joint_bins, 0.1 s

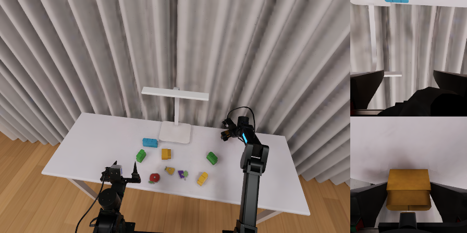R joints -10 156 125 -34 -16 -32, 606 -299 25, 46 22 -86, -44 90 -1, 61. L joints 0 3 1 -1 0 -1, 247 257 253, 100 1 -7, -1 100 -2, 84. Camera -80 12 983, 65 4 -76, 7 -100 1

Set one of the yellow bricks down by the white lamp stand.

129 124 125 125 128 129 61 128 128 128 128 128 128 255
